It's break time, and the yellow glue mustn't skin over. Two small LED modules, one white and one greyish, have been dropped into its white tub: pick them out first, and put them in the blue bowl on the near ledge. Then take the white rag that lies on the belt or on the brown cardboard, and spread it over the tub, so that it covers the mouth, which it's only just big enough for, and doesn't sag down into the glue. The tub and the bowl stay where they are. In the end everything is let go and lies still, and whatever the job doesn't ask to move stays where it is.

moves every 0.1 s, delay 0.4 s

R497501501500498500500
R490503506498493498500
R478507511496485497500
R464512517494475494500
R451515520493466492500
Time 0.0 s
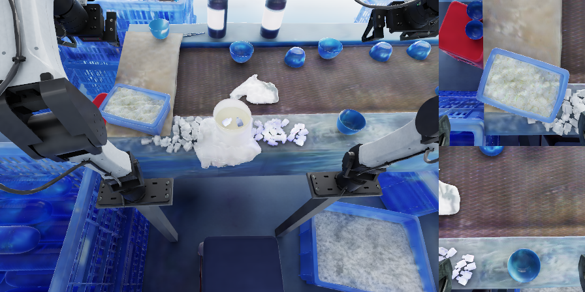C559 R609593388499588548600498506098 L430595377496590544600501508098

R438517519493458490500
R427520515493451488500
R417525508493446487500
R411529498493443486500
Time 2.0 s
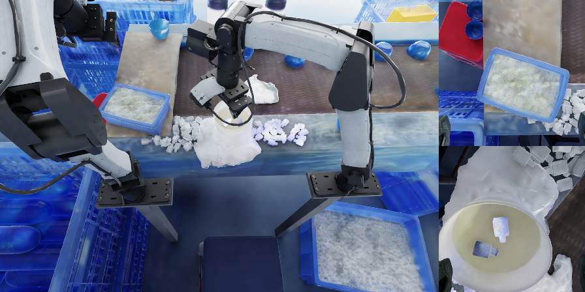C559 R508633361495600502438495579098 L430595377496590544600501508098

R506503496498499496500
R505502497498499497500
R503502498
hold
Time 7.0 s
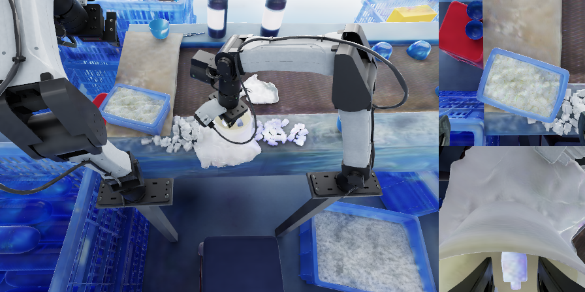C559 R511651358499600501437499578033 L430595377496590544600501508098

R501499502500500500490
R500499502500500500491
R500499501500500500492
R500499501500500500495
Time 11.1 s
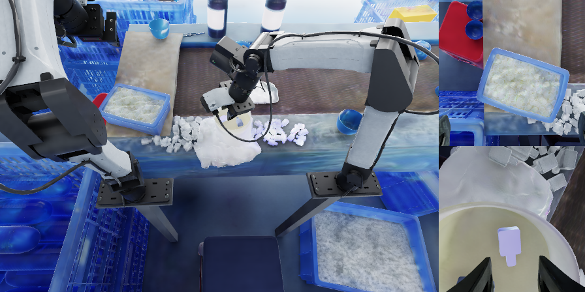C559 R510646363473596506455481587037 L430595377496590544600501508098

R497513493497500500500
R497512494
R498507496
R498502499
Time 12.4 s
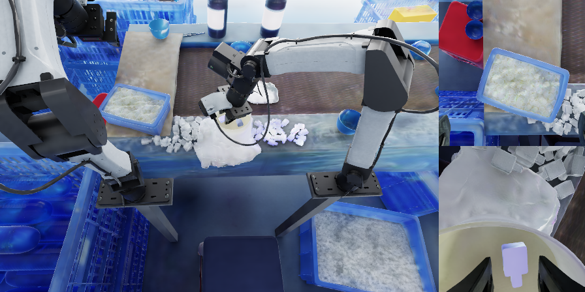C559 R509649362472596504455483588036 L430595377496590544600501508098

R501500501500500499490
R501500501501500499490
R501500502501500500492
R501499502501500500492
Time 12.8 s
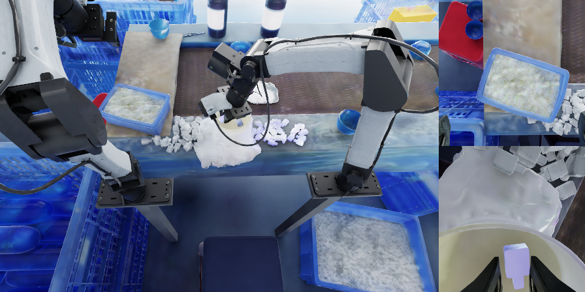C559 R509650361472596504455484588021 L430595377496590544600501508098

R501500502501500500495
R501499502501500500505
R500499502
R501499501
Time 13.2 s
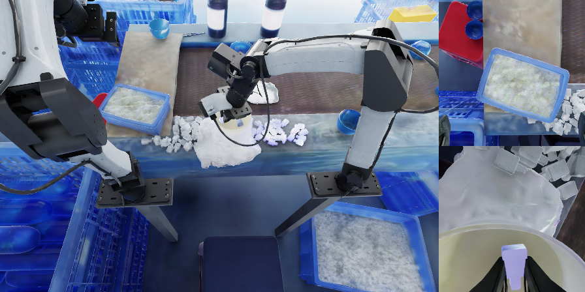C559 R509650361472596503454484588017 L430595377496590544600501508098

R501499501
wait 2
R506482500
R511463499
R514447508500504500500
R514432517500508502500
R518443529499513502500
R527463531498517500500
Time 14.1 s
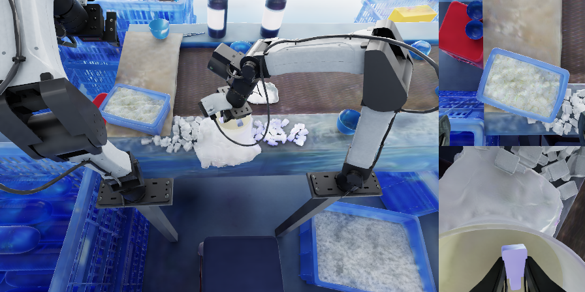C559 R510649361475597503454485588017 L430595377496590544600501508098

R530482525496517498500
R532490523495517498500
R529490525496518500500
R527489528498518502500
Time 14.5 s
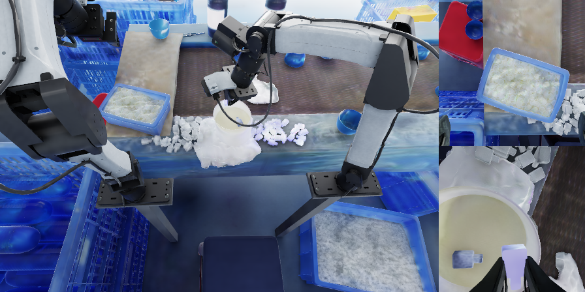C559 R514634371474596507464483592017 L430595377496590544600501508098

R528490527498519502500
R530492525498519502500
R528492521498517501500
R532494517498518501500
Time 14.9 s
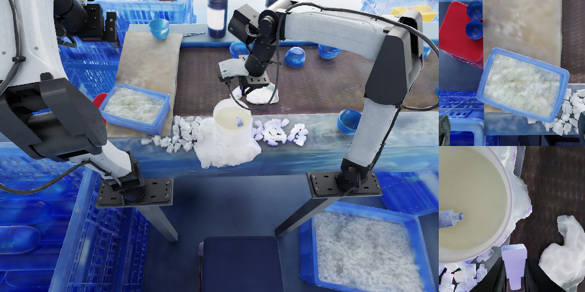C559 R525635380480598507481489598017 L430595377496590544600501508098

R536496513497519500500
R535497510497518500500
R538494506498519501500
R539492502499519501500
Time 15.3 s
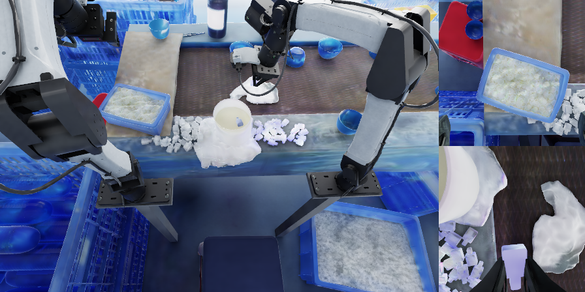C559 R535635389482598509499491600017 L430595377496590544600501508098

R538491500500518502500
R539492500500518502500
R540494499500518501500
R539495499500518501500
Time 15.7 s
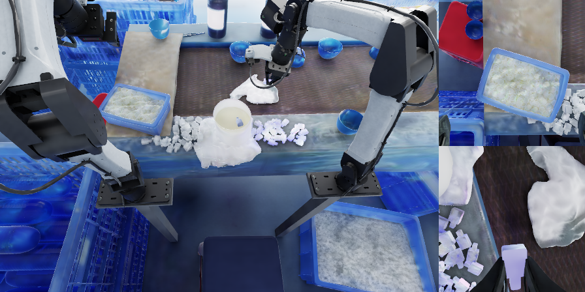C559 R546638392486599507516495599017 L430595377496590544600501508098

R539495499501518501500
R540495499501519501500
R539495499501518501500
R539496497501519500500
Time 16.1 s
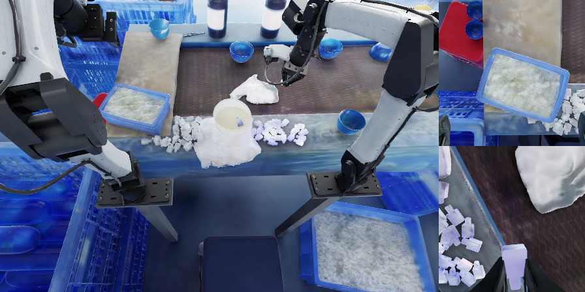C559 R562640392490599506536498593017 L430595377496590544600501508098

R539497494500519500500
R536497492500517500500
R536496489501518500500
R536497485501518500500
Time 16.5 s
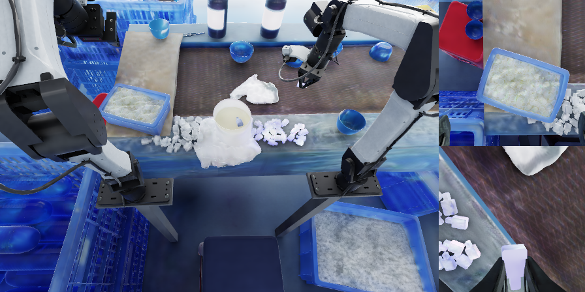C559 R576641392493600505554499584017 L430595377496590544600501508098

R534497484501518500500
R533496482501518499500
R533497480500518499500
R531498479500517499500
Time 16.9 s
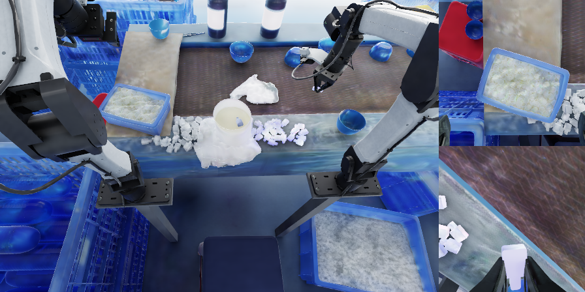C559 R589643389495600504569500573017 L430595377496590544600501508098

R532498476500518499500
R532499474500518499500
R531499473500518499500
R528504475500517499500
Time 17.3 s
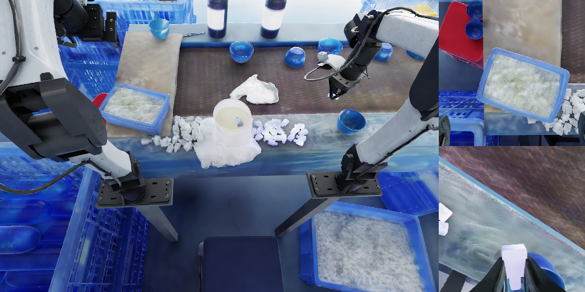C559 R601645383498600502581500558017 L430595377496590544600501508098

R526510476499516499500
R517517484500511499500
R510521493502506499500
R503523501504502499500
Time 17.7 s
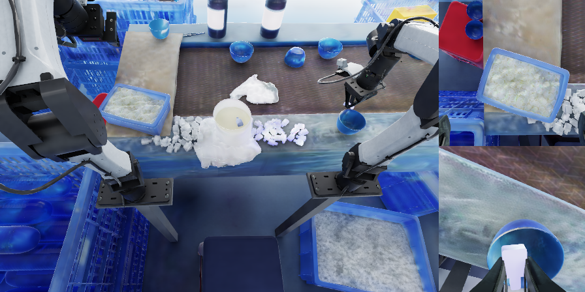C559 R613646374500600500591500541017 L430595377496590544600501508098

R501524505504501499500
R501525507504500499500
R502527508504501500500
R502518508504501500514
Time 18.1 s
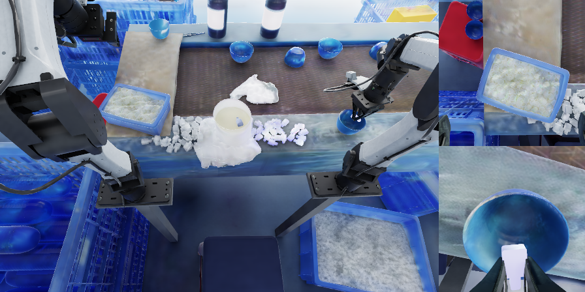C559 R617653368500600497594501533017 L430595377496590544600501508098

R501508508504501500510
R501499509504501500506
R500498505503500500500
R499498503
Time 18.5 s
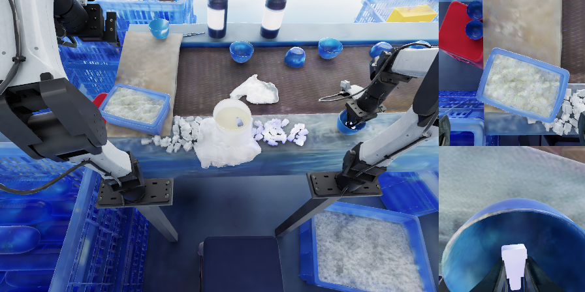C559 R617663368501600496594501533020 L430595377496590544600501508098

R499498502
R499498501
R499483501
R499467501
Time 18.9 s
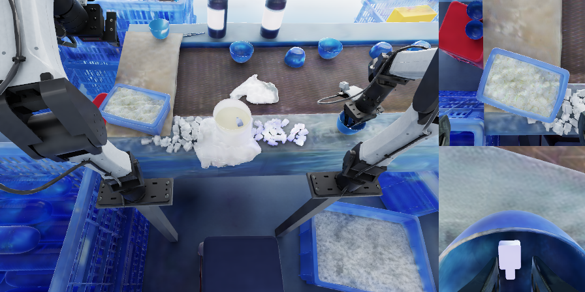C559 R618664370501600499594499533027 L430595377496590544600501508098

R499451502
R499442503
R497443497
R496447491497500502500
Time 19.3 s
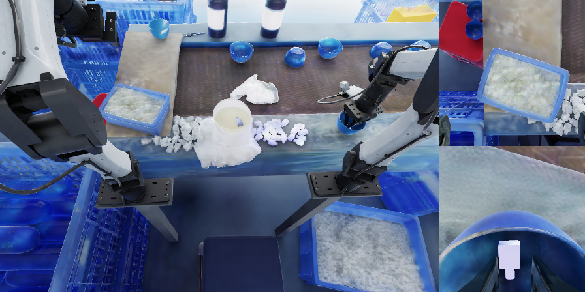C559 R618662369501600499594499533027 L430595377496590544600501508098

R495465489496501503500
R495481489496501502500
R495492490496500502500
R496495494
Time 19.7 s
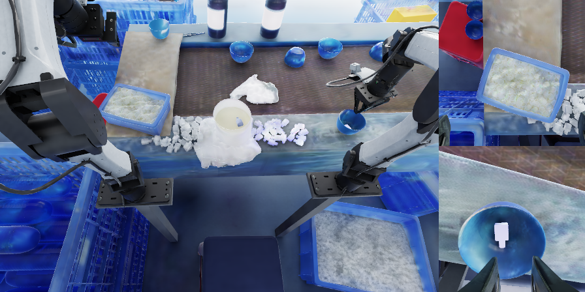C559 R619644373503600504594496533027 L430595377496590544600501508098

R498495497
R499495499
R499495501
R499495502
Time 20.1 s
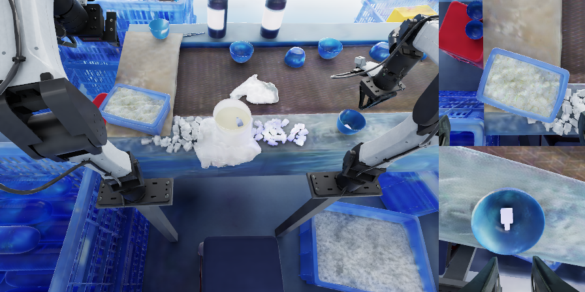C559 R618640371502600500594498533027 L430595377496590544600501508098

R499497502
hold
hold
hold
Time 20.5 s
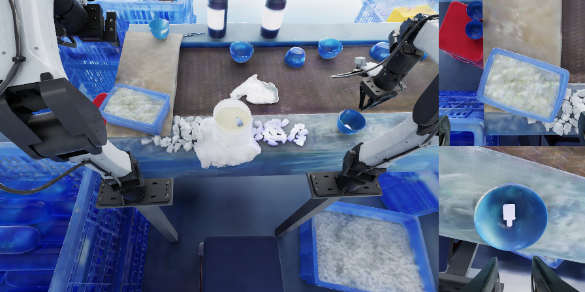C559 R618640370501600499594499533027 L430595377496590544600501508098

R498499502
R494498506
R488496512
R479495519
R470495523
R461496526497502500500
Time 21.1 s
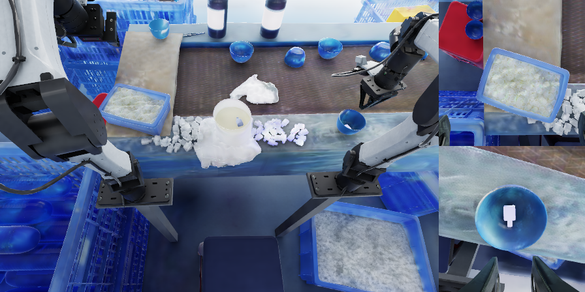C559 R617639371501600500595499532027 L430595377496590544600501508098

R452496526496503500500
R443496525496504499500
R435497521496506498500
R428498515497507498500
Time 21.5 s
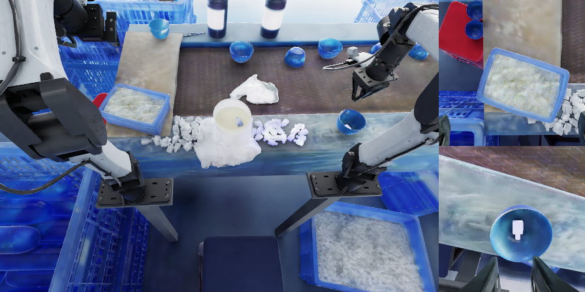C559 R608635378501600502593498536027 L430595377496590544600501508098

R422500508497507497500
R419501500497508496500
R417503492497508496500
R418505483498508495500
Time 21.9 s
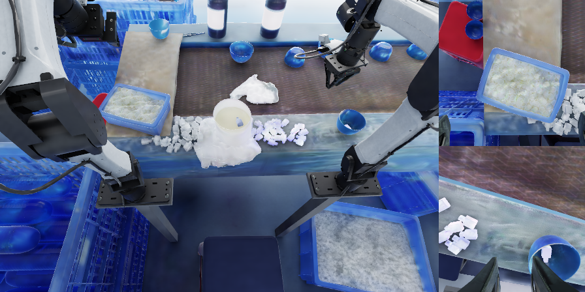C559 R589632386501600502592498538027 L430595377496590544600501508098

R422507474499509495500
R427508467499509495500
R434509463500509495500
R443510463500508494500
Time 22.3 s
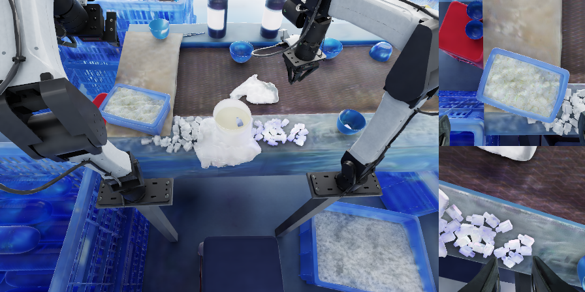C559 R555630385501600501592498539027 L430595377496590544600501508098

R452511464500508494500
R463512468501507494500
R475512475501506495500
R487511485501505495500
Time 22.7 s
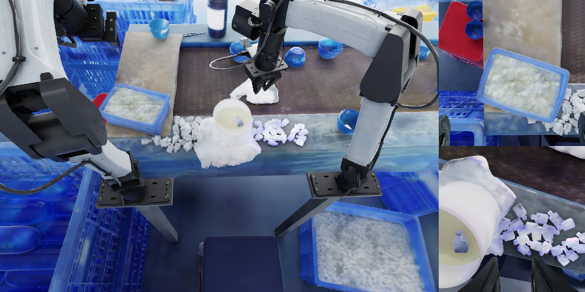C559 R532630373502600501592498538027 L430595377496590544600501508098

R495510496501505495500
R500510502501503495500
R501510505501502496500
R502510505501501496500
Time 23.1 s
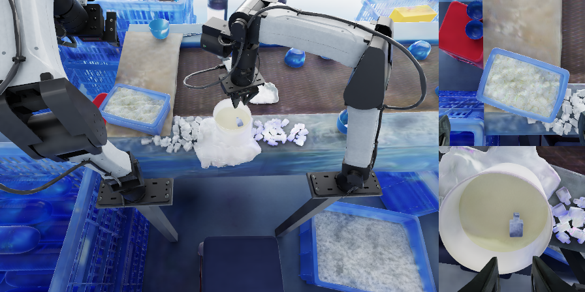C559 R518631360503600501593497536027 L430595377496590544600501508098

R501510504501501496500
R501510504501500496500
R502509504501500496500
R502506504502500497500
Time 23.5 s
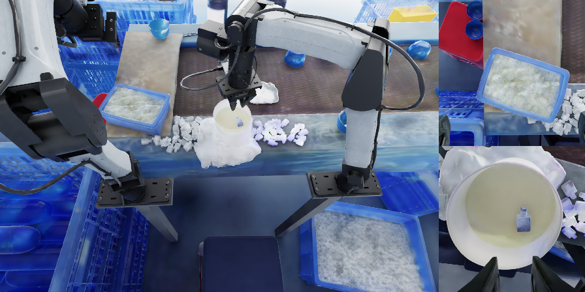C559 R518631359504600500594496533027 L430595377496590544600501508098

R501502503
R501500502
hold
hold
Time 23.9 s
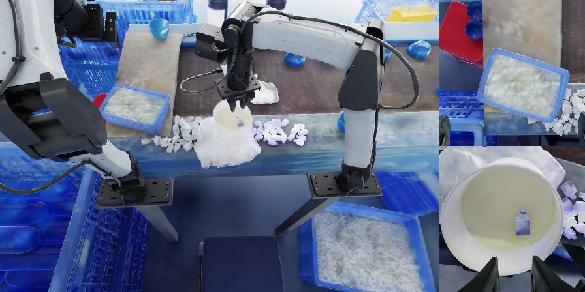C559 R518633360507600500594494533027 L430595377496590544600501508098

hold
hold
R504513499497499496511
R507524498495498492511
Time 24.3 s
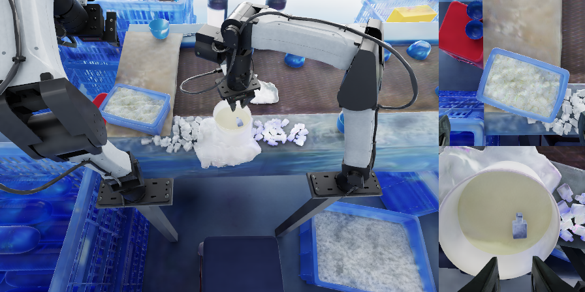C559 R518633361507600502594492533027 L430595377496590544600501508098

R510530497493498490506
R510531497494498491500
R508525497496498495500
R504515498498498498500
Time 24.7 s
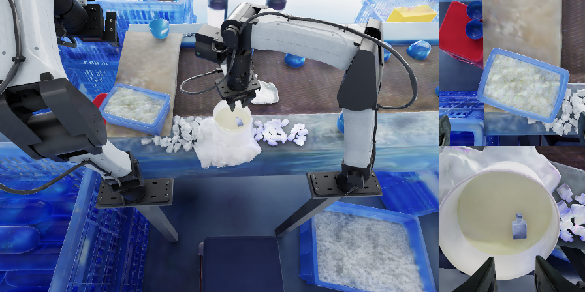C559 R518635361509600501594491533037 L430595377496590544600501508098

R502512499
R501512499
R502514498
R502510498
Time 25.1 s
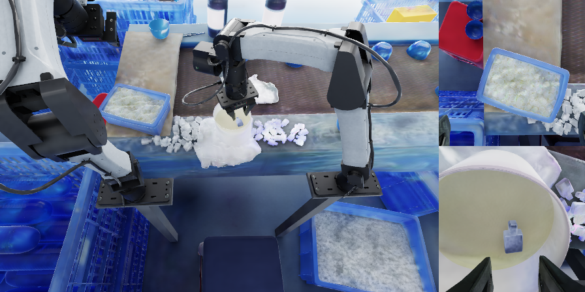C559 R521643360518598497593484534037 L430595377496590544600501508098

R501509499
R501509499
R502510498
R502509498
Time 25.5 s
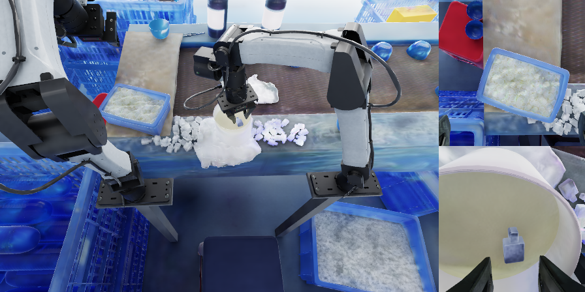C559 R521647360518598497593484534037 L430595377496590544600501508098

R502506499
R501502499
hold
R502500499
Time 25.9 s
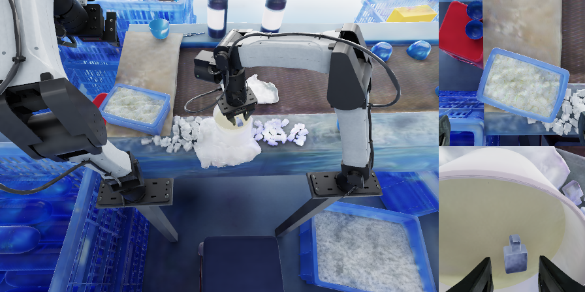C559 R521649360518598497593484534037 L430595377496590544600501508098

R502500499
R502500498
R502500498
R502500498
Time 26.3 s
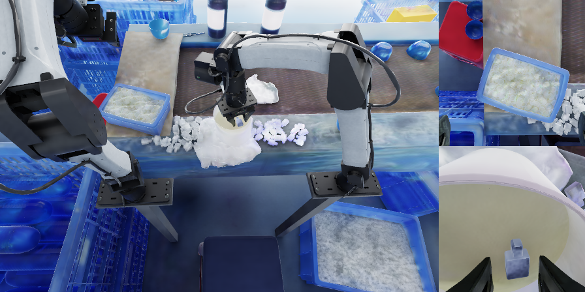C559 R521650360518598497593485534037 L430595377496590544600501508098

R502500498
R502500498
R502500498
R502500499
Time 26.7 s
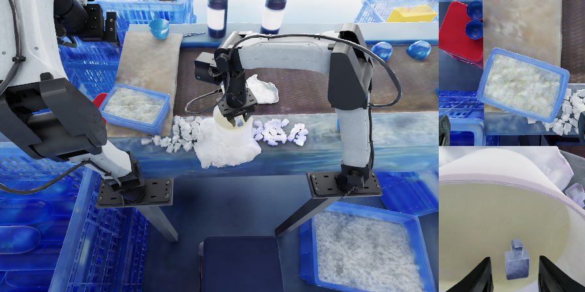C559 R521650360517599497592485535037 L430595377496590544600501508098

R502500499
R502501498498500499495
R502501499498500499495
R502501499499501499490
R501501500499501499490
R500501500500501499490
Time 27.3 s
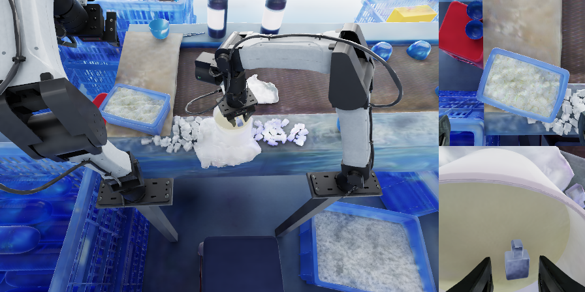C559 R521650360517599497592485535036 L430595377496590544600501508098

R499501500500501500490
R498501501500501500490
R497501501500500500491
R497501501500500500492
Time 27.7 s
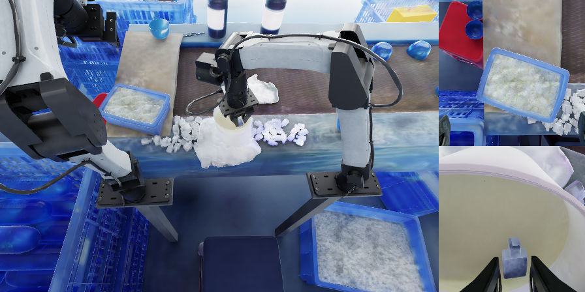C559 R522650359518598496592485536023 L430595377496590544600501508098

R497501501500500501495
R497501502500500501495
R497501501500500501505
R497501501
